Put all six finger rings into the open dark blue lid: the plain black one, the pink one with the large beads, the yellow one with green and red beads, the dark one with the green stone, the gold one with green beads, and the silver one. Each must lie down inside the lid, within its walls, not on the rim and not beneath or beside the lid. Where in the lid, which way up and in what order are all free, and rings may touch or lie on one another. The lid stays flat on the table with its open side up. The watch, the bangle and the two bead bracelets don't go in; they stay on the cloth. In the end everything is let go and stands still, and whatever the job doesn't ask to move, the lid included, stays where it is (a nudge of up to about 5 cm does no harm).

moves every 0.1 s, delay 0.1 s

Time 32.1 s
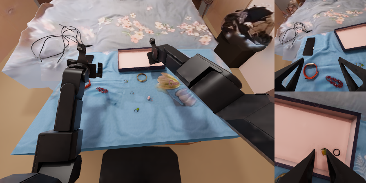C559 R524633386483586548594500533037e568572296 L440606351492553584599516499099e430607238

R494463454499495500516
R487476440499494499500
R483490428497493499500
R484495427496492499500
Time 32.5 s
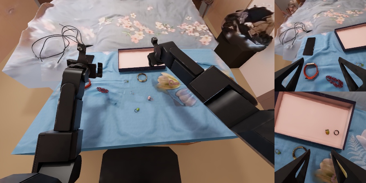C559 R525624366485590540594500534058e580580286 L440606351492553584599516499099e430607238

R486495427496492498500
R488496428496493497500
R488503431495493497500
R488509436494493498500
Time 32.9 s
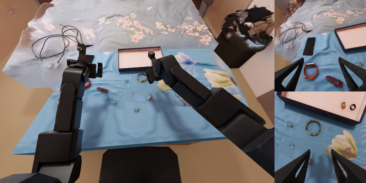C559 R521623338486594531592500540058e587589274 L440606351492553584599516499099e430607238

R493518451494494498500
R496523464495495497500e508500495
R500521479496497497500e508494505
R501515488497496497500
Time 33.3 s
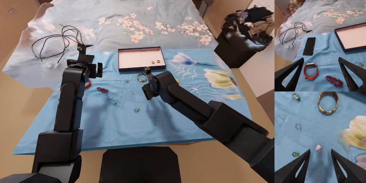C559 R518631320487597522589502545058e588592268 L440606351492553584599516499099e430607238

R501504499
hold
hold
hold
R500505501
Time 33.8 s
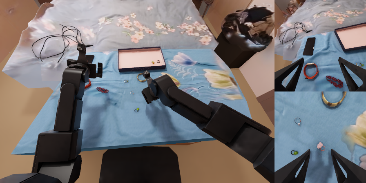C559 R518633318488597521589501546058e589591268 L440606351492553584599516499099e430607238

R500510501500499499500
R501515500
R501512498e503493510
R500513497498499499500e503491511
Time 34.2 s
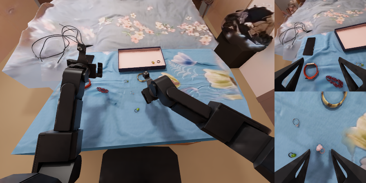C559 R517635318488597521588501547058e589591269 L440606351492553584599516499099e430607238

R504510502500498497500
R504511502
R503511500
R502512499e501496506
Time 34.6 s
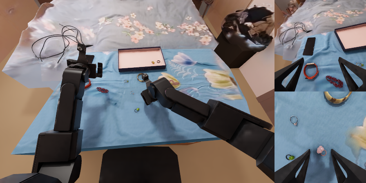C559 R517638318489597521588500548058e590589271 L440606351492553584599516499099e430607238

R501511498e501496506
R504508499500499497500
R504507499
R503507498
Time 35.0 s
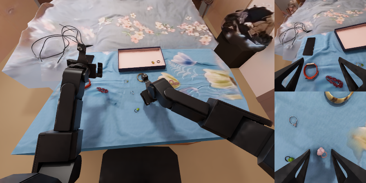C559 R517639319488597521588501548059e590588273 L440606351492553584599516499099e430607238

R503507498499500498460
R503507498499500499460
R501507496499499499461
R500500500500500500500 B500500500
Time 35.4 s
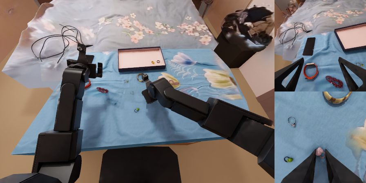C559 R517639319488597521588500548024e590588273 L440606351492553584599516499099e430607238

R500500500500500500504
hold
hold
hold
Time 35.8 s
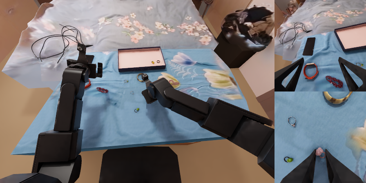C559 R517639319488597521588500548026e590587273 L440606351492553584599516499099e430607238

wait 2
R500500500
R500499500
R497499502
R495500504e497494510
R495500503e497493511
R498500503
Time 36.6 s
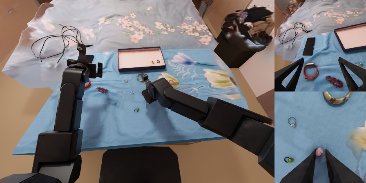C559 R517639319489597521588500547026e590587274 L440606351492553584599516499099e430607238

R499502501
R499503500499500500495
R499502500499500500495
hold
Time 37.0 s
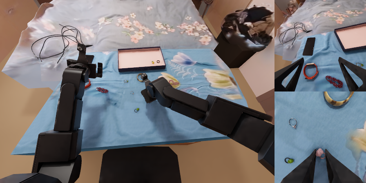C559 R516639320489597521588500548024e590586276 L440606351492553584599516499099e430607238

hold
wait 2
R500501500500500500493
R500501500500500500493
R500501500500500500493
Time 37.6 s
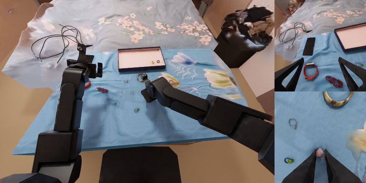C559 R516639320489597521588500548023e590586276 L440606351492553584599516499099e430607238

hold
R500501500500500500504
R500501500500500500490
hold
hold
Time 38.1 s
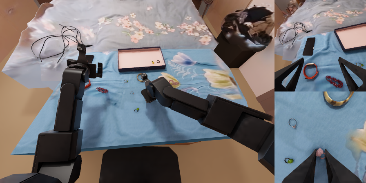C559 R516639320489597521588500548023e590586276 L440606351492553584599516499099e430607238

hold
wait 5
R500501500500496500520
R500501499500492500520
R501500500500489500514
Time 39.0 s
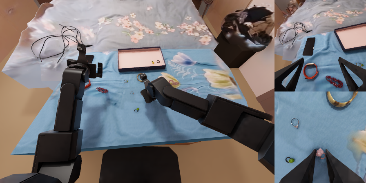C559 R515639319487597520585500552034e590585276 L440606351492553584599516499099e430607238

R505499502500487499500
R506499503501486499500e511483512
R505500503501486499500e510483512
R506501502501485498500
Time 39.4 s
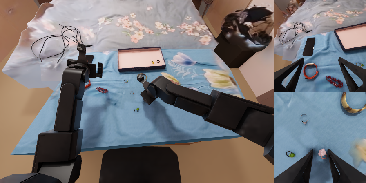C559 R514638319483597517573501569041e593581279 L440606351492553584599516499099e430607238

R505502502500487499500
R505502502500489499500
R505501503500491499500
R504501502500495499486
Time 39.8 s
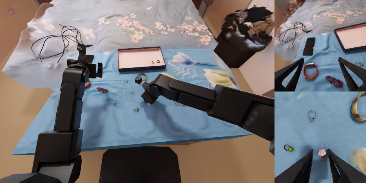C559 R514638319480597513558501582041e595576282 L440606351492553584599516499099e430607238

R504501502500500499486
R503501501500500500493
R502501500
R503501501
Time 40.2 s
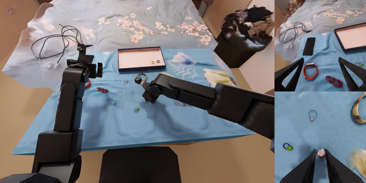C559 R514638319480597513556500583027e595575283 L440606351492553584599516499099e430607238

R503501501
R503501501500501500492
R501500500500500500492
hold
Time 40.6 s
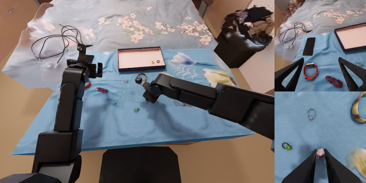C559 R515639319481597513556500583022e595575283 L440606351492553584599516499099e430607238

hold
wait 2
R500500500500500500488
R500500500500500500488
R500501501501500500489
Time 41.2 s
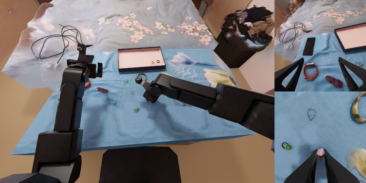C559 R515639319481597513556500583020e595575283 L440606351492553584599516499099e430607238

R500501501500500500489
R500501500500500500489
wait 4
R500493501
R500485502
R498467513502503502490
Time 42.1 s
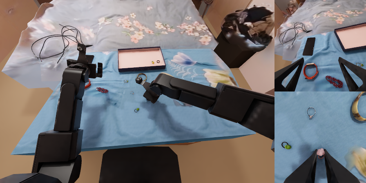C559 R516638319482598512556500583020e596574283 L440606351492553584599516499099e430607238

R495453524504506504490
R493457547506508505490
R493471562506508506490
R497490571505511504490
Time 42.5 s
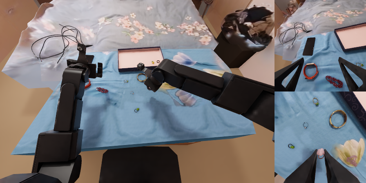C559 R516624331479596518562499578020e596569287 L440606351492553584599516499099e430607238

R495499573505513504490
R495502572504514505490
R498502572503514504490
R500503571504514504490
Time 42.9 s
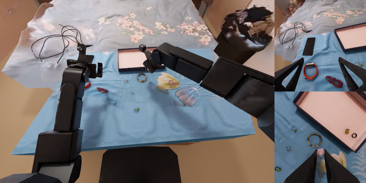C559 R515622359477593530574497568020e586564295 L440606351492553584599516499099e430607238

R499504569504515504490
R500519552502514504490
R501530538502514504490
R504537519501512503490
